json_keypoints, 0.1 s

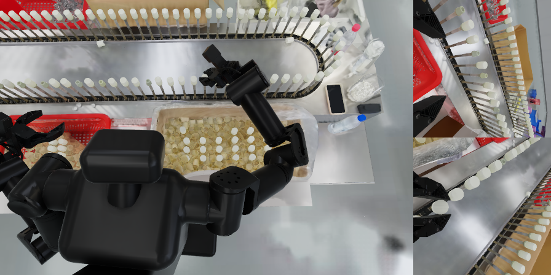R 507 -124 373, 31 52 -79, 86 -51 0, 27. L 259 443 412, 75 -30 -59, -38 -93 0, 103. Camera 30 -177 1322, 22 2 -98, 10 -100 0
{"right": {"points": [469.3, -187.2, 468.0, 486.5, -112.3, 372.9, 526.9, -136.4, 372.8]}, "left": {"points": [169.1, 479.0, 482.6, 235.8, 385.7, 411.6, 282.1, 499.7, 411.9]}}

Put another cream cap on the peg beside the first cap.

{"right": {"points": [469.2, -187.0, 462.3, 490.9, -115.2, 366.9, 522.1, -134.0, 366.8]}}
